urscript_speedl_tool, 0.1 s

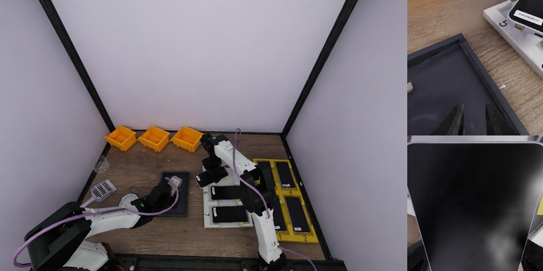R 56 772 457, -2 100 -1, 46 0 -89, 76. L -112 787 382, 40 60 69, 87 -1 -49, 18. Camera 859, 1 73 69, 100 -1 0

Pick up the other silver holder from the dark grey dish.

speedl(in_tool([0.121, -0.037, 0.036, 0.06, 0.04, 0.66]), a=5) # right
rq_move(153) # right
speedl(in_tool([0.005, -0.106, 0.075, 0.56, 0.03, -0.39]), a=5) # left
rq_move(200) # left
